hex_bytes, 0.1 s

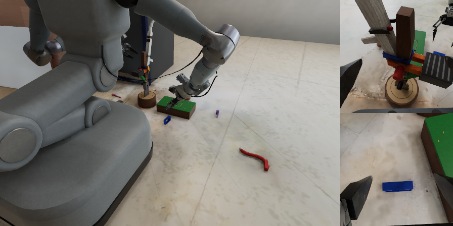R -7 654 1033, -52 79 32, 55 3 83, 81. L -219 410 1271, 85 52 -14, -15 -2 -99, 101. Camera 755, 0 56 83, 100 0 0

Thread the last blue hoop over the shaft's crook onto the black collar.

7B37DB8178017B97F731A800800800800800800001
